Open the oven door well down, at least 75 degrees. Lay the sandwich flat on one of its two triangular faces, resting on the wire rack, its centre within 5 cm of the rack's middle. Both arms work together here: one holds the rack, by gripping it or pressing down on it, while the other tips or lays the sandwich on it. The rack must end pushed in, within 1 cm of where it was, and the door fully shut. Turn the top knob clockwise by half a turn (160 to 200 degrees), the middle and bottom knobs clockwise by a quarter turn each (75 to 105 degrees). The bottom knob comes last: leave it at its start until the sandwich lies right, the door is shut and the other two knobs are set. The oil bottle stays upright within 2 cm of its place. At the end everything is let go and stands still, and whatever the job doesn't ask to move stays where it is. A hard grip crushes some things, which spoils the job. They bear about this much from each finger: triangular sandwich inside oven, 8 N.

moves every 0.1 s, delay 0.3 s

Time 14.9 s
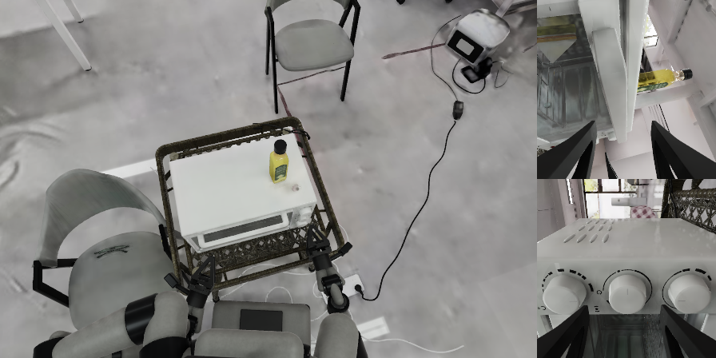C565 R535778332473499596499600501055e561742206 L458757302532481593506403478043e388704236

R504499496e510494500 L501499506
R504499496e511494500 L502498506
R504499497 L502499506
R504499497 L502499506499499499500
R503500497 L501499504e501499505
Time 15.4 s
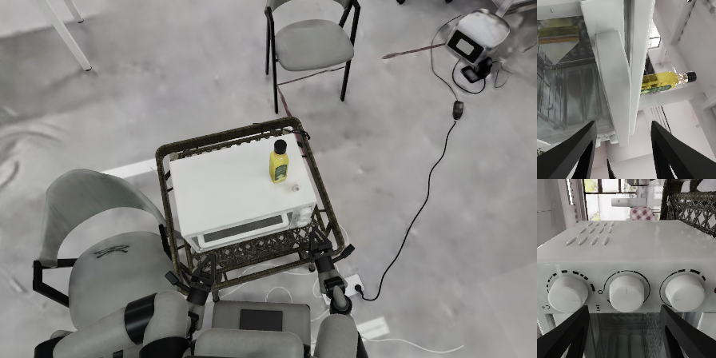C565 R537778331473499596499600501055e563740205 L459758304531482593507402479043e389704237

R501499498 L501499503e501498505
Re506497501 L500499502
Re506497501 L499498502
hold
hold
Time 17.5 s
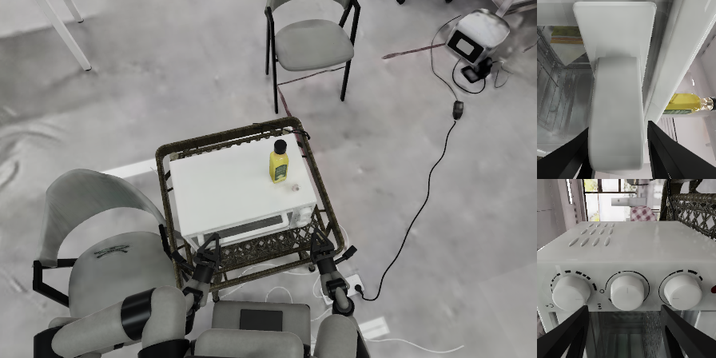C565 R539778329473499596499600501055e566739205 L461757319529498596501400498037e388702243

L502502499499500500493
L501501499499500500493
L500501499499500500493
L500500500500500500493
L500499500500500500493
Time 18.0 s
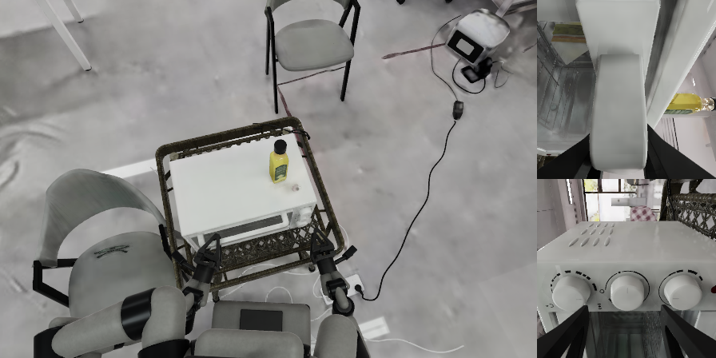C565 R539778329473499596499600501055e566739205 L462757319529499596500400499025e388702243

L500500500500500500493
L500499500500500500495
L500499500500500500507
L501500495503500501500
L503501489506500502500
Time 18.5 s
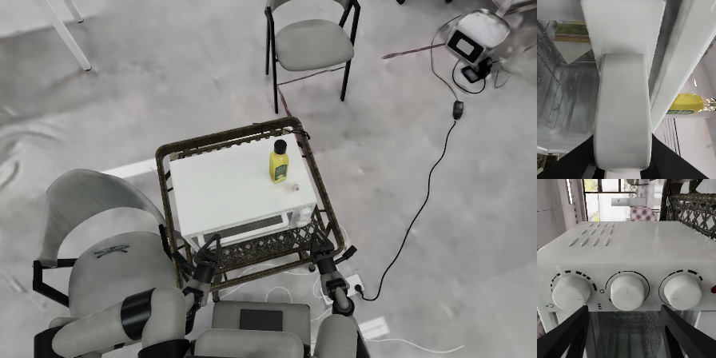C565 R539778329473499596499600501055e566739205 L462757319529500596500400500021e389702243

L508503478513501504500
L511506470517500505500
L514509465519500505500
L514512464518500505500
L510508478510500502500
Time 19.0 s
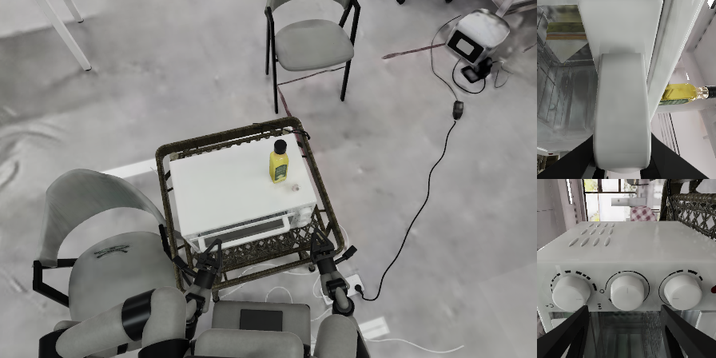C565 R539778329473499596499600501055e566739205 L463758314530490595504401488021e390706240

L509511479510500502500
L510515473516500505500
L510514477510501503500
L509516479508500502500
L508519477514500505500
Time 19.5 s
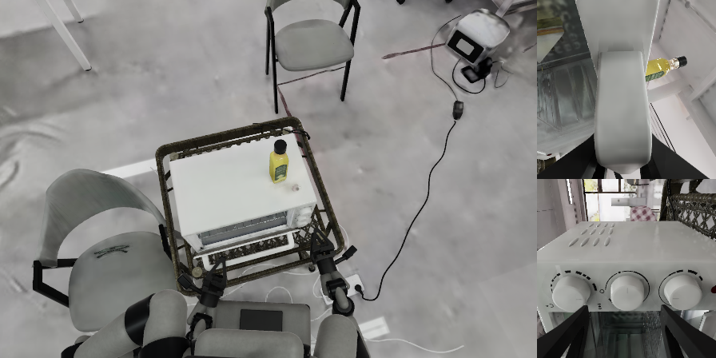C565 R539778329473499596499600501055e566739205 L467762301531466589511408461021e396719233

L508516484502500501514
L506510495485500495505
L501503504481500494500e487486500
L495504508482500496500e486483502
L497507503481500495500
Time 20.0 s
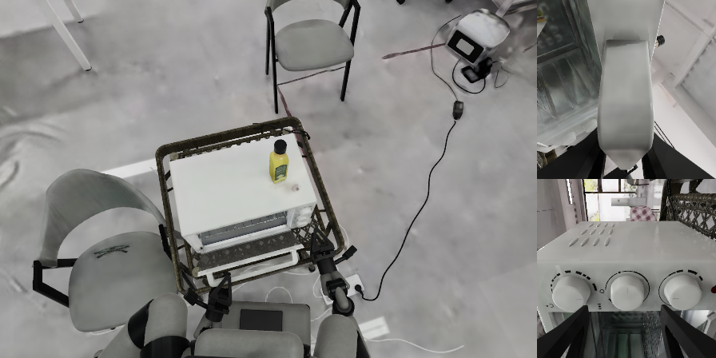C565 R539778329473499596499600501055e566739205 L471769291532457584513414451027e403728227

L501509498480501494500
L501516493484501496500
L501521488489501498500
L504530481493500499500
L505539476494500500500
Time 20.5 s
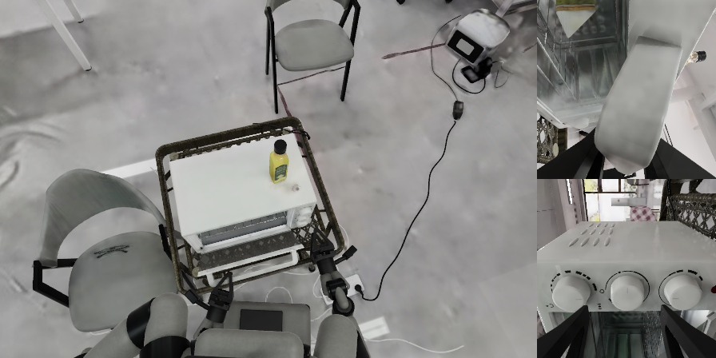C565 R539778329473499596499600501055e566739205 L471770293529482594504402480026e398722227

L502531483494499501500
L500528489497499501500
L502531489
L502538485
L502539485
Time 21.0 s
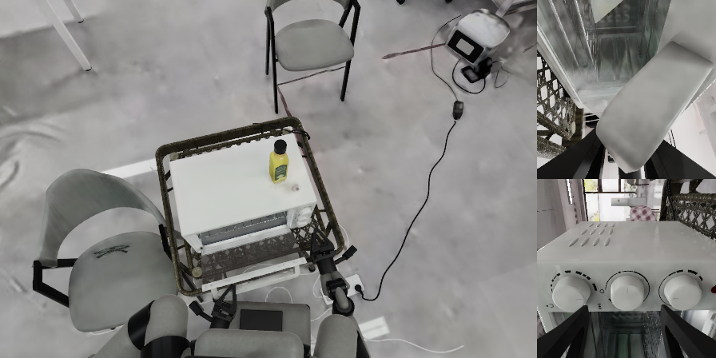C565 R539778329473499596499600501055e566739205 L473781285530489595502401488027e401725224

L502537489e522518484
L502538491e525518484
L501525494
L501524496
L501530497
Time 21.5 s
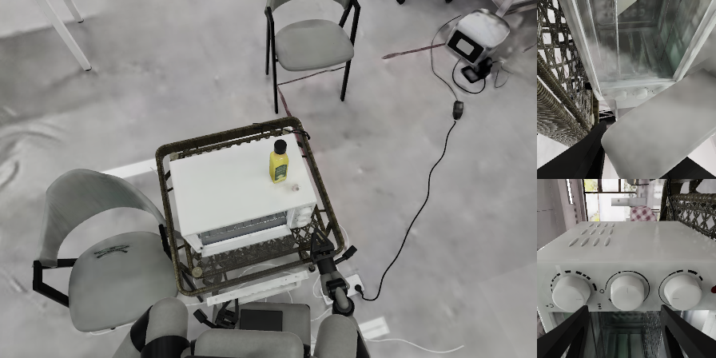C565 R539778329473499596499600501055e566739205 L474798279531490595502401488027e409733219

L500539497
L500524499
L500524502
L499530504
L498535506501499501500
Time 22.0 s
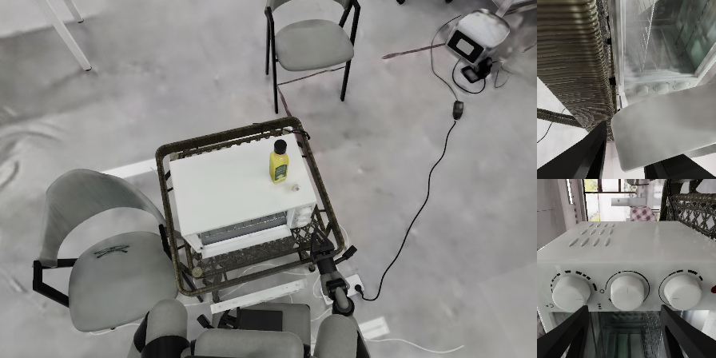C565 R539778329473499596499600501055e566739205 L474813276531491595503401490027e419740216

L497516494502499500506
L496500483501499500506
L493494470501500501500e495493478
L490496460500501503500e494491474
L491497462500502503500
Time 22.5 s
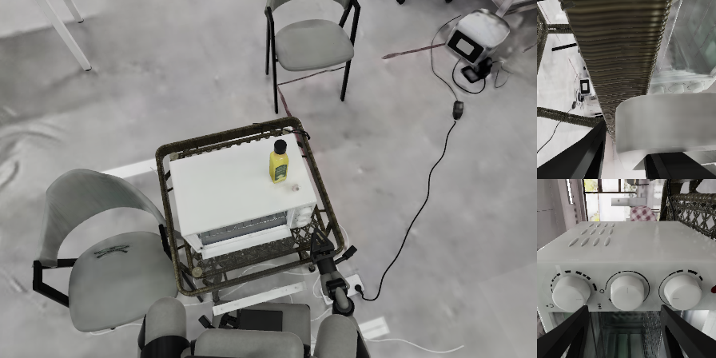C565 R539778329473499596499600501055e566739205 L473824276530489595503401488030e429745218

L497478472503503508500
L500459481507503513500
L500454487507504515500
L496461491506504516500
L496464498506504516500
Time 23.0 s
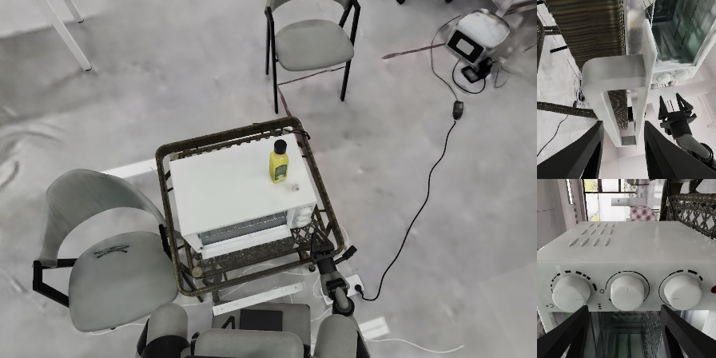C565 R539778329473499596499600501055e566739205 L470816262531487594510402483031e424740209

L496465505507504516500
L496465508507504516500e475486520
L495466511507504516500e476487524
L494473512507503513540
L494479510506502510540
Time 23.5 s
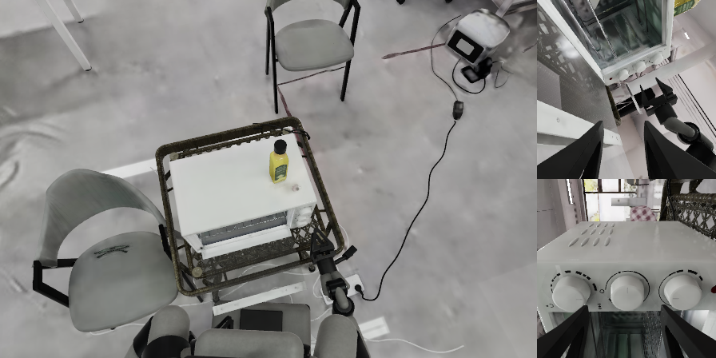C565 R539778329473499596499600501055e566739205 L470796261541483590534411468031e411732209

L498490503502502505540
L499497500500501502524
L498502500499500501513
hold
hold
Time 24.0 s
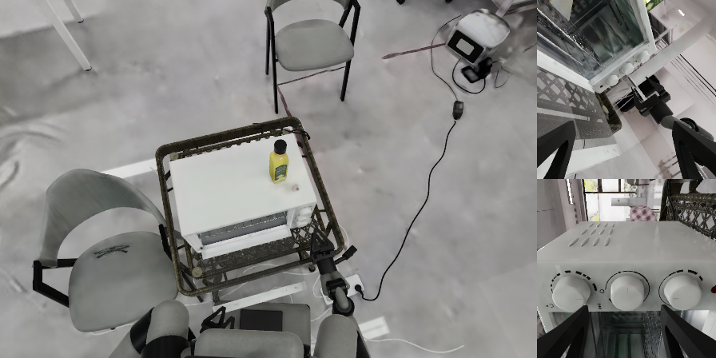C565 R539778329473499596499600501055e566739205 L470785265547482587545421459081e405728217

hold
hold
hold
hold
L499499501e500500500
L499498507502501501500e498499501
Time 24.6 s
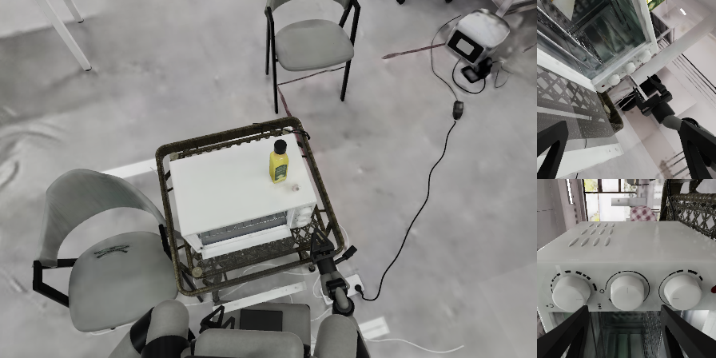C565 R539778329473499596499600501055e566739205 L469785265547483587546421460088e404727217

L498497514503502503500e497499502
L497495523504503504500e495497504
L497493526505505506500e493496505
L497492529506506508500e491495506
L497492531507506511500e491494507
L499492531507507514500e490494508
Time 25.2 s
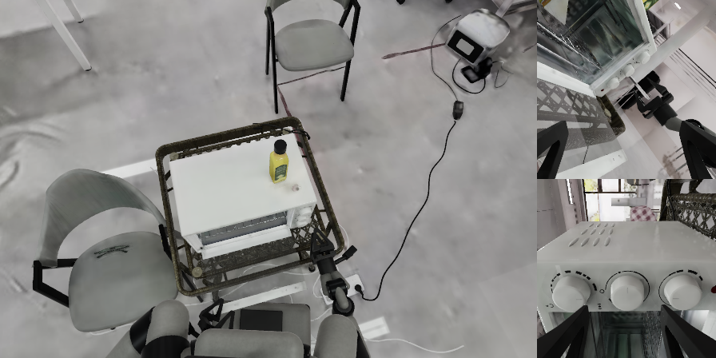C565 R539778329473499596499600501055e566739205 L469783271551481584548425454088e403726218

L498491532508507517500e489492509
L497491531510507520500e489491509
L496493529510506522500e489491509
L494494529511505523500e489491509
L492493528512503524500e490491509
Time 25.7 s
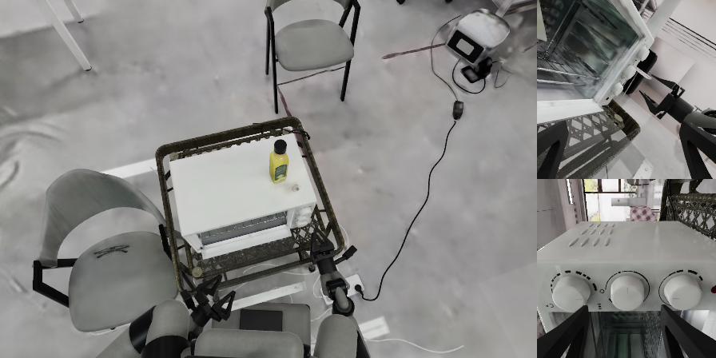C565 R539778329473499596499600501055e566739205 L468779287565483574557446438088e398723222

L490492527513502523500e491491509
L490491524513501521500e492491508
L490492522512500519500e493492507
L491492518511499516500e494493506
L493493514509499512500e496495504
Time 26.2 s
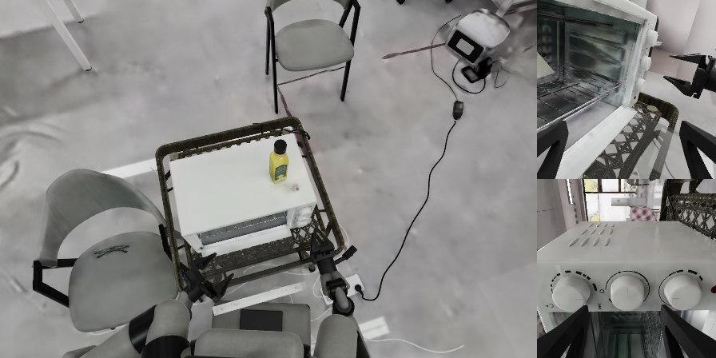C565 R539778329473499596499600501055e566739205 L465775302574495567567488426088e393719227

L496496508505500507500e498497502
L498498504502500503500e499499500
hold
hold
hold
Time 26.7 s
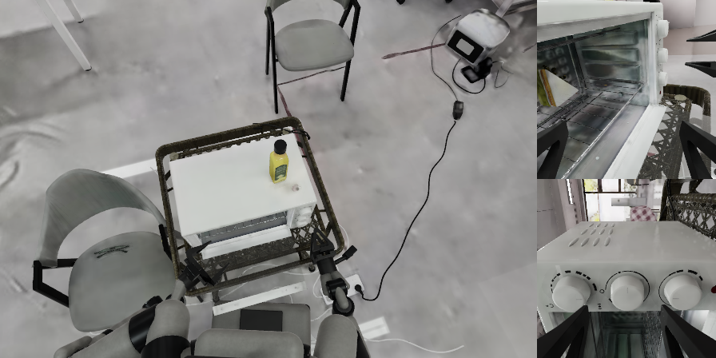C565 R539778329473499596499600501055e566739205 L462772309574500568567513427088e391716229

hold
R498505500e498502502
R490516501499502500500e491507504
R476530501497503500500e482513508
R458534503497503501500e473518513
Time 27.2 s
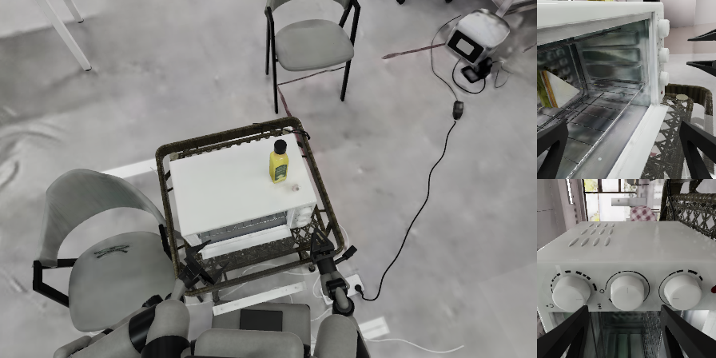C565 R538778329473499596499600501055e565739205 L462771310574500568567514427088e391716229

R440530504498501501500e467519517
R424520505500498501500e464519521
R416507505503496501500e464516523
R418494505505495500500e468512523
R433488504505495500500e474508520
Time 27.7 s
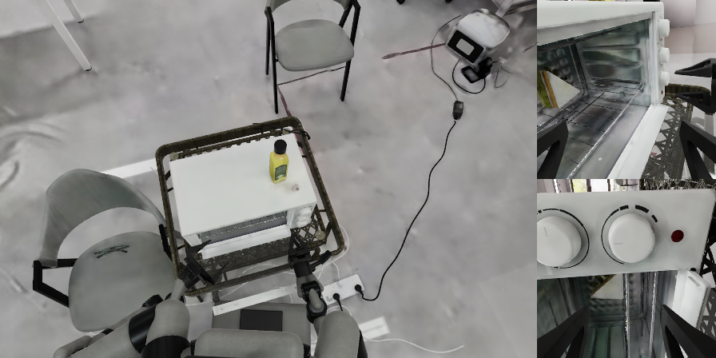C565 R517793329473505596499600495055e555745210 L462771310574500568567514427088e391716229

R459488505504496500500e484505513
R486495505e493502507
R499498504
R500501501
hold
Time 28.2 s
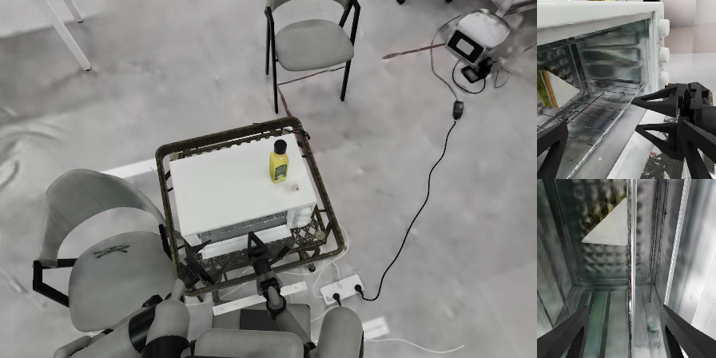C565 R484791330465499594498600500055e543750219 L462771310574500568567514427088e391716229

hold
R499503506501501500471
R496504511501501500471
R494503515500500500483
R495501517
R496501515
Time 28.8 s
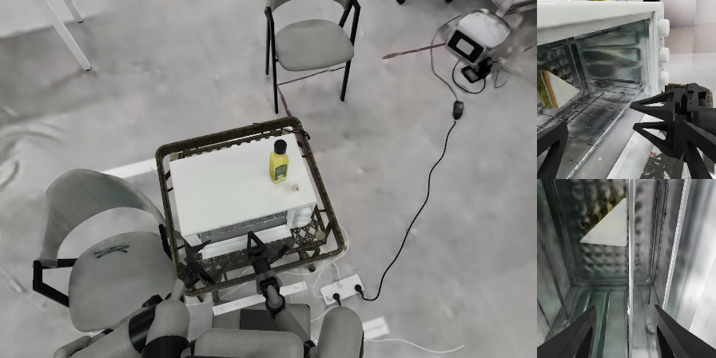C565 R483793331465499594499600500035e542750220 L462771310574500568567514427088e391716229

R495501513
R494500512
R494498513
R494498512
R495499512
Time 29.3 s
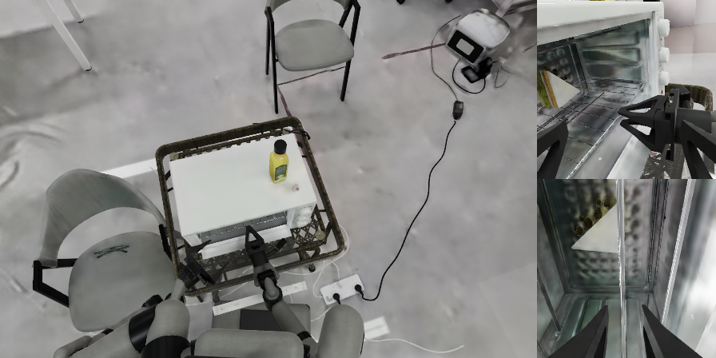C565 R481794337465499594499600500025e539751226 L462771310574500568567514427088e391716229

R497500507 Le501502495
R498499504 Le501502495
R499500501500500500475
R499501501500500500475 L502501498
R499501500500500500488
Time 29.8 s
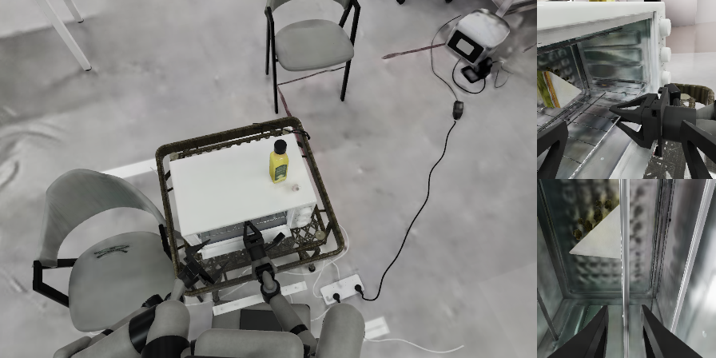C565 R480793342465498594499600501025e537751230 L461771310573500568567516428088e391716229

hold
hold
hold
R499497497500500501496
R499495493500500502496
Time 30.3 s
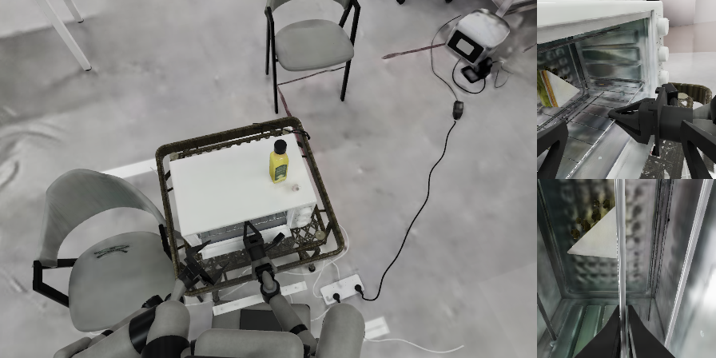C565 R480794342465499594499600501005e537751230 L462772309574500567567515427088e391716228

R501495489
R503497486
R502497490
R501497489
R503498487
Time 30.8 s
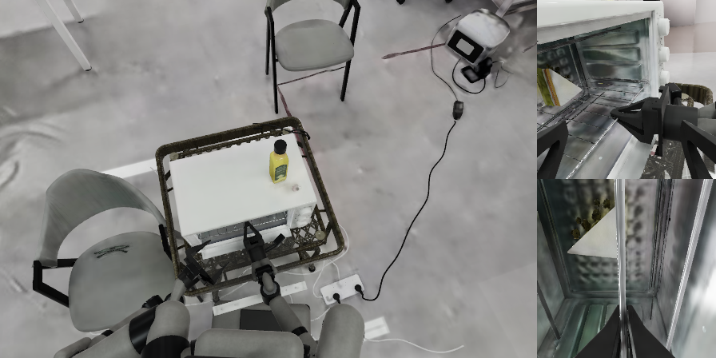C565 R480793340466499594498600500005e537751228 L462772309574500568567515427088e391717228

R502497490
R502497489
R503497486
R505497484
R503497486
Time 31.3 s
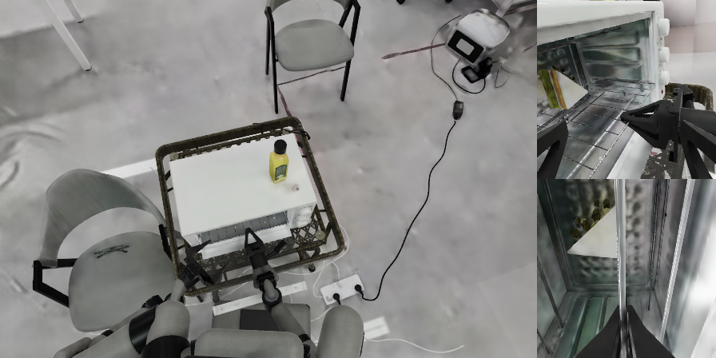C565 R481793335466499594498600500005e539751223 L462772310574500568567515427088e391717228

R503497486
R504497485
R505497484
R504497485
R504497485 L504501502500498500500
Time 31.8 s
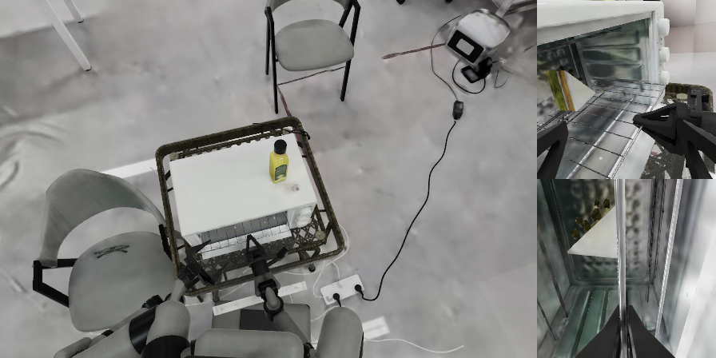C565 R483793328466499594498600500005e541750218 L462772310574500568567515427088e391717228

R504497485 L509502504501496501500
R505497485 L511502505502495501500
R504497485 L509502505501495501500
R505497485 L509502507501494501500
R505497485 L511502508502494502500
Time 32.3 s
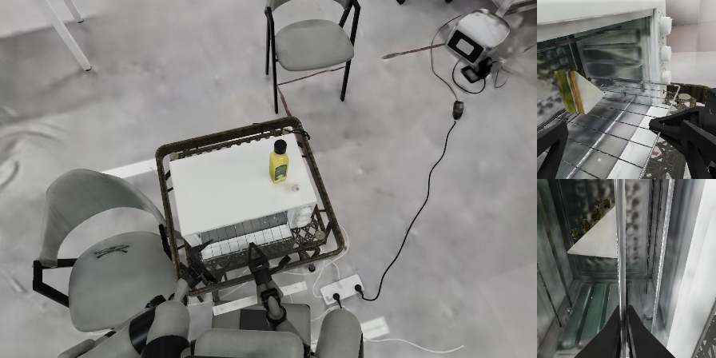C565 R485793321466499594498600500005e544748213 L464772311572500570569516429088e393719227

R505498485 L511503508502494501500e518519486
R505497487e513495498 L510502508502495501500e518518486
R504497492e513496502 L506501505501496501500
R503498492 L506501505501498501500
R504497492 L504502507501497501500
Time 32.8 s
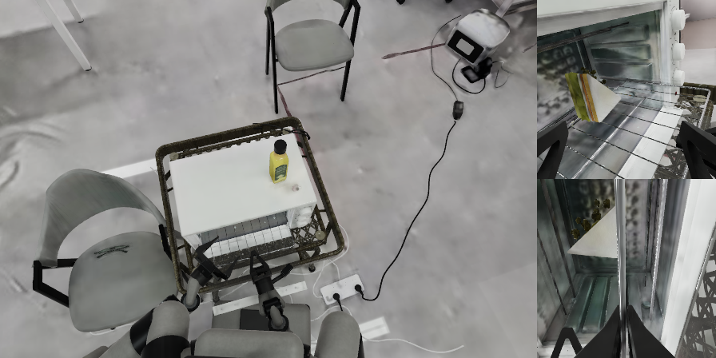C565 R487793314466499594498600500005e547746208 L469774314565500576575519436088e399726222

R503497490 L504502508501497501500
R503497491 L504503507501497501500e514511492
R503497492e511496502 L503502507501497502500e515511492
R503497493e512496504 L502502506501497501500
R502497494 L504503503
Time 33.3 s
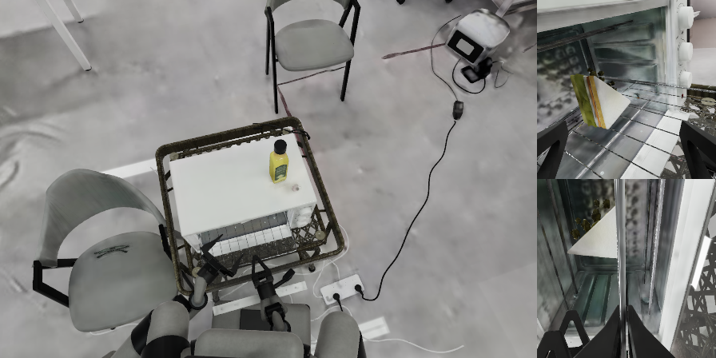C565 R488793310465499594498600501005e551745207 L472774317561500579578520440088e404731219

R502498495 L504502503501499501500
R502497495 L503503502
R502497495 L502502504500499501500
R502496495 L502502505500498501500e511507496
R502497495e509497505 L503502504e512508494
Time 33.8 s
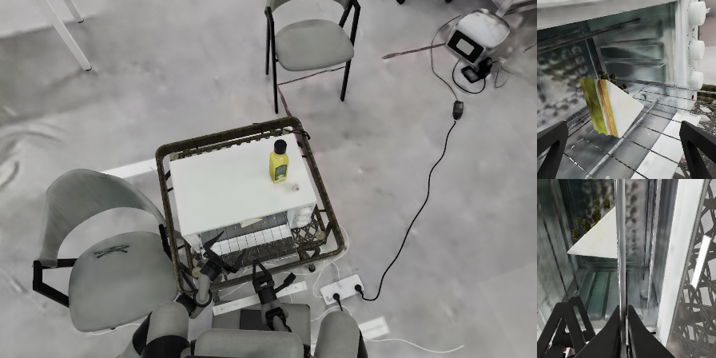C565 R489794307465499594498600500005e554744207 L473775320558500582580522444088e408735217

R502497495e510497506 L502502504501498501500
R501498495 L503503503
R502498496 L502502504
R502498495 L502503503500499501500
R502497495 L503502504501498501500e509506498
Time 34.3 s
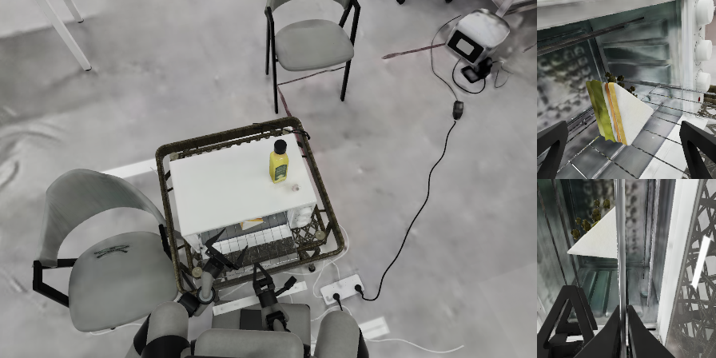C565 R489793305466499594498600500005e556743208 L474775322556499583581523446088e412737216

R502496495 L503502504e511506498
R502496496e508497504 L502502503
R501497497e507498505 L500502502
R500498499 L500502501
R501498500 L500502500
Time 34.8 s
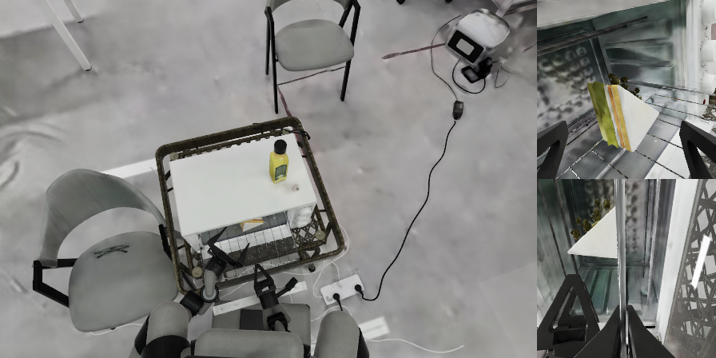C565 R490793303466499594498600500005e557742208 L475775324554499584582523448088e415739215

R500498499 L500502500
R500498499 L500503499
R500498500 L500502499
hold
hold
R499498500
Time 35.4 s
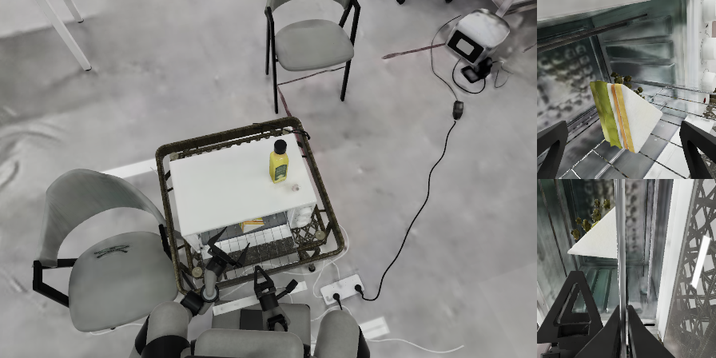C565 R490793302466499594498600500005e559742208 L475776324554499584582523448089e416740215

hold
L505502508
L509504515500499501500
L514503522
L515501524
L515502525
L514501525e520512516
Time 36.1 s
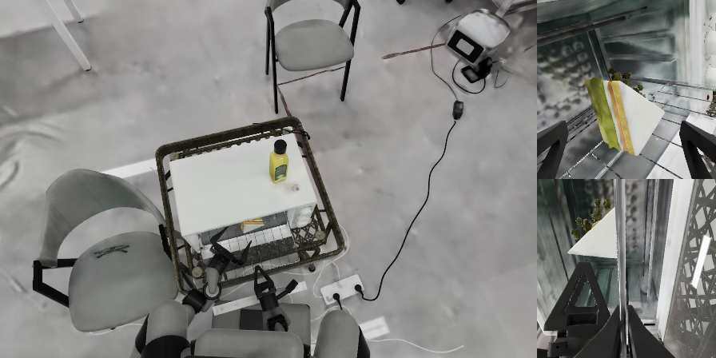C565 R490793302466499594497600500005e559741208 L478778327553501585582525448089e419742218

L514500523e519510515
L512499521
L511497506
L511494492
L510495483
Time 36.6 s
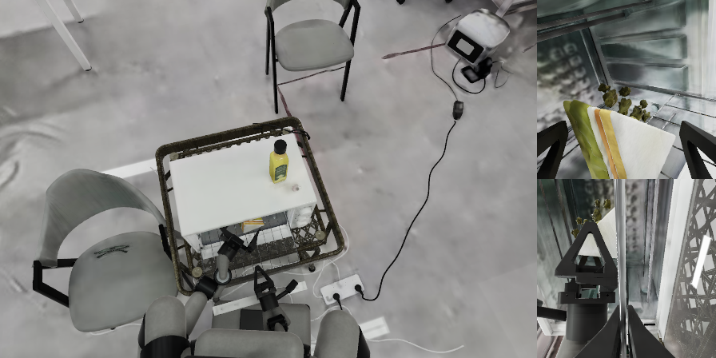C565 R490793302466499594497600500005e559741208 L484779338553500585582525449089e427747224

L509498479
L507499479
L508498480
L508498480e506498481
L508498480e507498480
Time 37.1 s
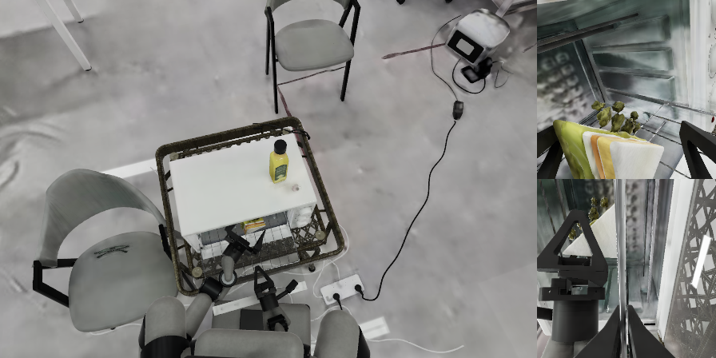C565 R490793302466499594497600500005e559741208 L489776334553500585582525448089e428747222

L504501487
L504499490
L505497490
L505496489
L503501490
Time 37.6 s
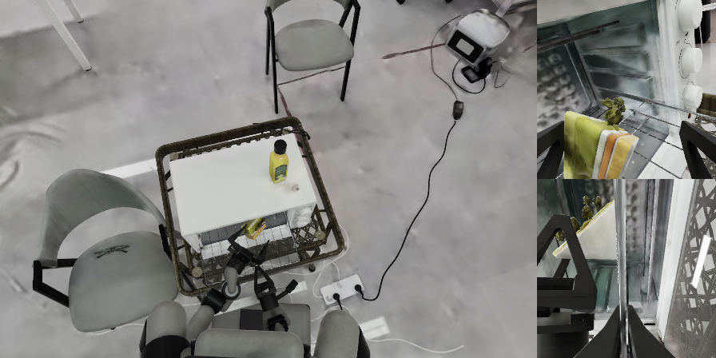C565 R490793302466499594497600500005e559741208 L492776326553500585582525448089e429746215

L502501492
L502500493
L503499493
L502499493
L502499493
